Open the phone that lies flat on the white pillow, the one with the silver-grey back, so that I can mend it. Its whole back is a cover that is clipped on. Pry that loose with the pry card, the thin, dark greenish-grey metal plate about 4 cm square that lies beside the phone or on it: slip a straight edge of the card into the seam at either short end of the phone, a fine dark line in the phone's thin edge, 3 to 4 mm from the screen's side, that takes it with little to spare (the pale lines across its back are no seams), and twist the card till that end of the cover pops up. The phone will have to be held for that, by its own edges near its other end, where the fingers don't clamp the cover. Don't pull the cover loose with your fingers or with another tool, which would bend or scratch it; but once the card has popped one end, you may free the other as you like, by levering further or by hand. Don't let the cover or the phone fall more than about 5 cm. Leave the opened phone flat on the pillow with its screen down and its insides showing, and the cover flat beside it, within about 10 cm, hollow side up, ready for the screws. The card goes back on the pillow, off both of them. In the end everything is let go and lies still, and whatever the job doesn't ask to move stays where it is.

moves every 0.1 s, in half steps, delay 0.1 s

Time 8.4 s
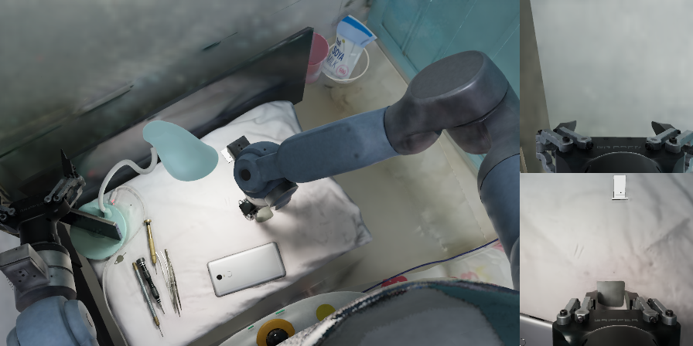C573 R503810325498600500583501556039e571672325 L413716324468532589594498534104e477704176

R505504498
R505504498
R504504497
R504504497
R505504498
R505504498
R505502498
R505502498
R504504497
R504504497
R515480506499484497490 L500500500500500500492
R525458513499468497490 L500500500500500500492
R524460524500466500490 L520516483497506505494e464482456
R515474524499468502490 L542530468495512509500e454470428
R515486515499476502490 L545536467492514507500
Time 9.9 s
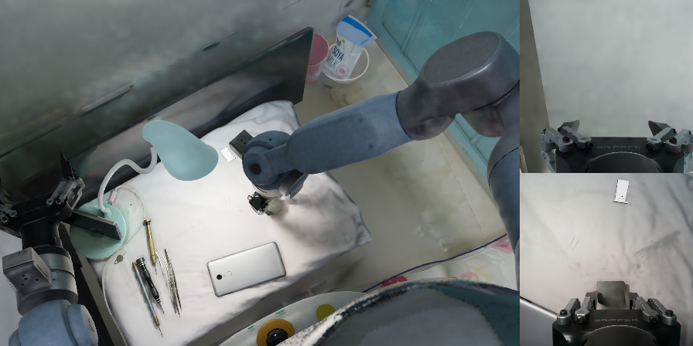C573 R508805328499600500570500571039e573666329 L415717322469531590595501532097e474703172

R518488518500476500490e485456524 L544538471491514504500
R518486518500470500490e477448526 L544540471490518506500
R514486525503474499490 L541540474489514503500e474478464
R515488519501476498490 L537542477489514503500
R516490517498472499490 L547548475487518502500
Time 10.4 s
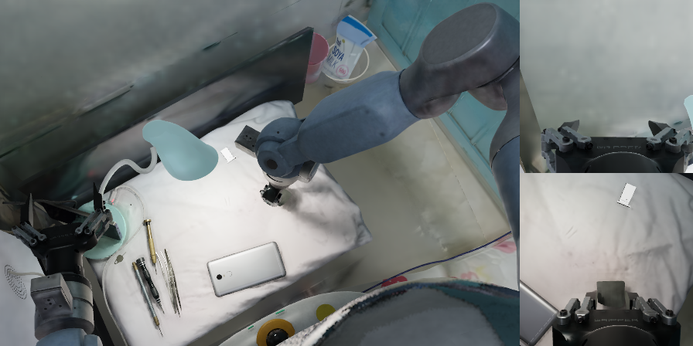C573 R512803332499600500552500586039e571657333 L425727316479537590598507519097e468697160

R513490518500476500490e473458517 L537546477487516502500
R512490520500476500490e461454518 L537548477486516501500
R509490521501470498490 L542552477485518503500
R508492520501476498490 L536548478487516502500
R505494516500476500490 L537548477487516500500
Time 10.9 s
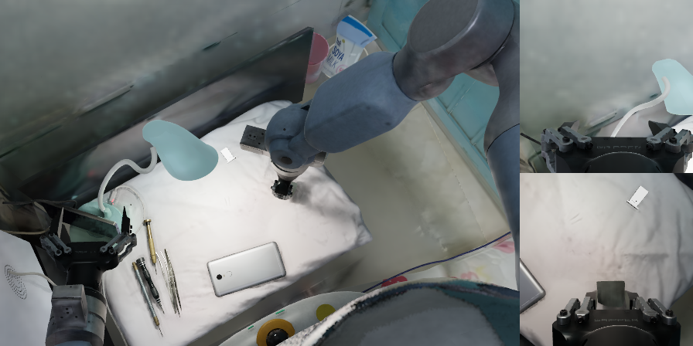C573 R515801335499600499530501595039e566649336 L435738310492547588599511503097e461693156

R504494518500472500490e462468507 L543554475484518501500
R502494517501478498490e456468506 L536548478486514501500
R501492523503476499490 L535548480486516501500
R502494522502472501490 L541552478486518501500
R502496517501478498490 L532544483487514502500
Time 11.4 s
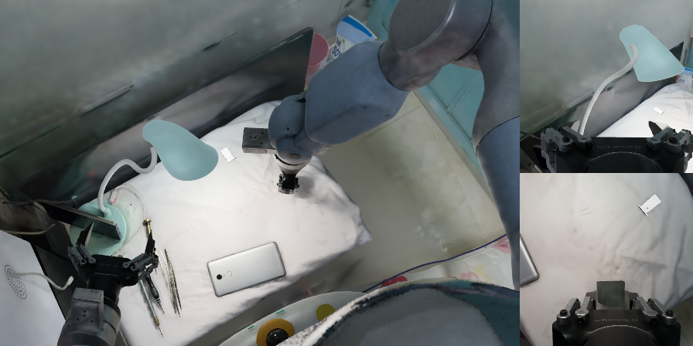C573 R516801338499600499507501600039e559644337 L445750305504557582599511487097e456690155

R497496514501476498490e469484499 L535546480486516501500
R495496518502470501490e469484499 L538550479484520501500
R500496518503476499490 L533544481486516501500
R500498518501478498490 L532544483487514502500
R493498514500472500490 L541552478486518501500
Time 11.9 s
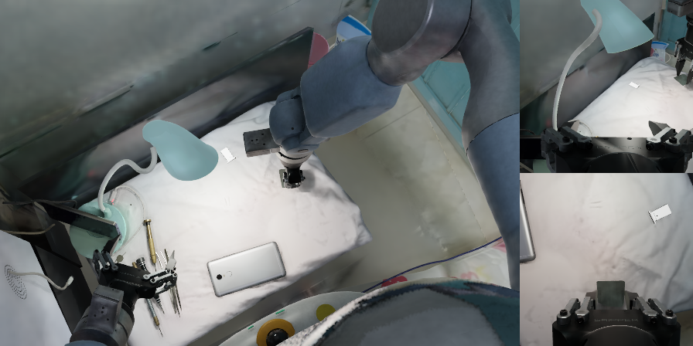C573 R517801341500600499484501599039e554641337 L454762300514567573595510472097e449689157

R495496518503478499490 L533546481486516501500
R496496516503478499490 L532544483486516501500
R494496515500472500490e500502500 L538550479486518501500
R496496516500476500490e509504500 L533546481487516502500
R493498517500480500490 L531546480486516501500
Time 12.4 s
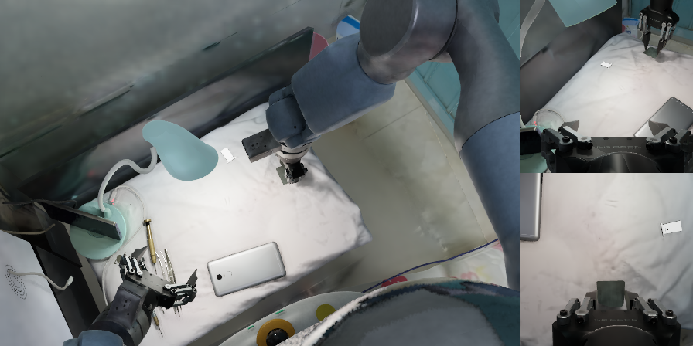C573 R516801343500600499461501592039e551641337 L464774295524576561590506457097e445690162

R493500510500476500490 L533546481486516501500
R495498513502478501490 L530542482487514502500
R498496512503488499490e511504501 L517524489493508501500
R498496512503490499490e515506501 L515520492496506500500
R493498505499490502490 L517522493493508501500
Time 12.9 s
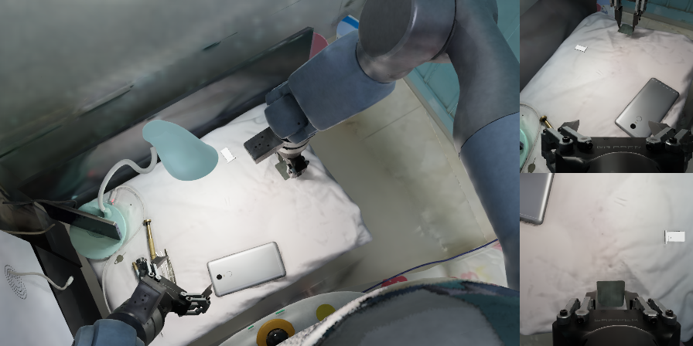C573 R516801346500600500445500584039e551641337 L470783291529581550585503447097e442692167

R494498503500490500490 L520522492493508501500
R497498510501492498490 L514516496496506500500
R496498507500492500490e509506500 L511516492496504500500
R497498510502494501490e515506501 L509512496497504501500
R495498504500498500490 L508510497497504501500
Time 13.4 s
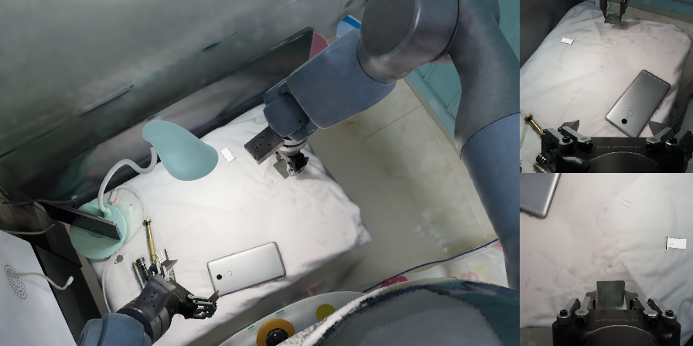C573 R515801346500600499438501579039e551642337 L474787289531584545582501442097e441693169

R495498502500496500490 L508510497497504501500
R493498505 L508510497496504500500
R496498507500496500490 L509510496e511508506
R497498505e512506502 L503506499e512508502
R499498506e513506500
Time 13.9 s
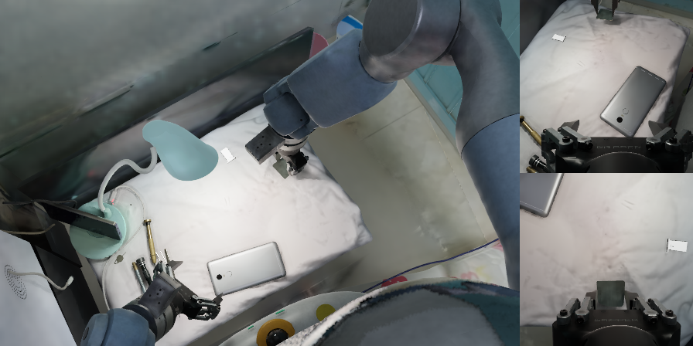C573 R515801347500600499435501576039e552642337 L476789288532585542580499440097e442694171

R495498502
R495498502
R497498505
R500498504
R500498504
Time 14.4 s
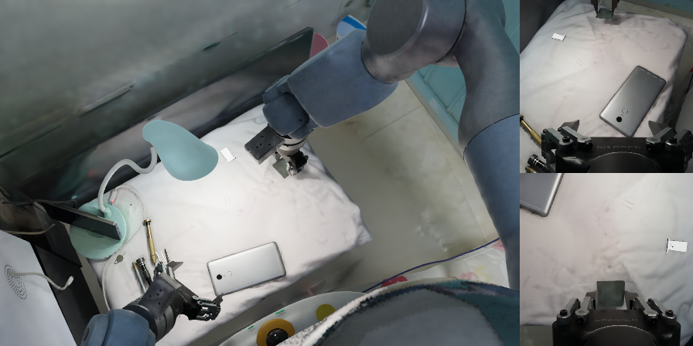C573 R515801347500600499435501576039e553643337 L476789288532585542580499440097e442694171

hold
hold
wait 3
R496502500500484500490 L505512503498514504500
R493506501502468501490 L511524506495528506500
R492508503501462498490 L508528511495534509500
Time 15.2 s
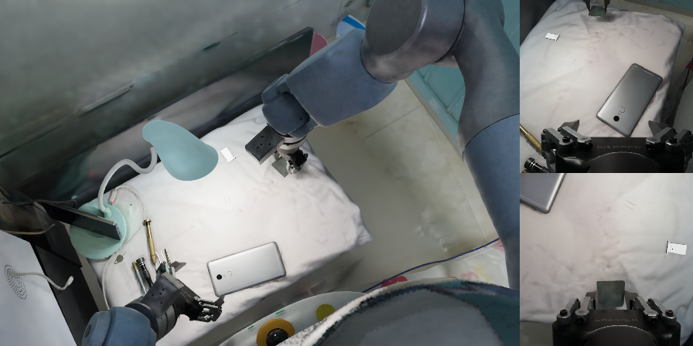C573 R514801347500600499430501571039e553643337 L478791288534586538576499434097e441695174

R494508503501462498490 L503530511495534509500
R492508507500462500490e500514496 L506532505494532508500
R495508504500464500490e508516497 L507530508496532507500
R491510500500466500490 L511530510496532507500
R488510496500464500490 L507530508495532509500
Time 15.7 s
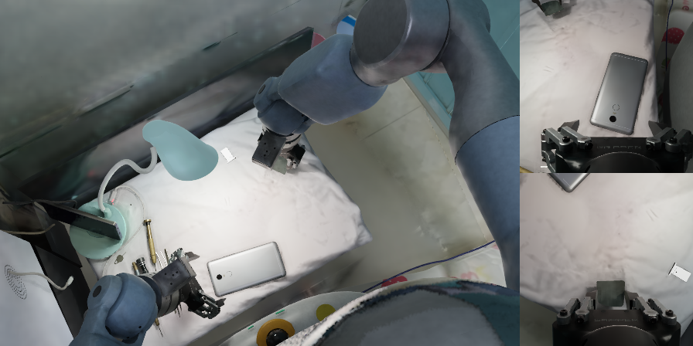C573 R512803348500600500409501542039e549645335 L480799289538589524552500415097e435696188

R491510500500464500490e496514495 L509530509496532507500
R499510502500466500490e506516497 L505530507496528507500
R496508495498480499490 L502524505497518505500
R493508496500480500490 L500518504498508504500
R492510498500474500490 L499518502499504502500
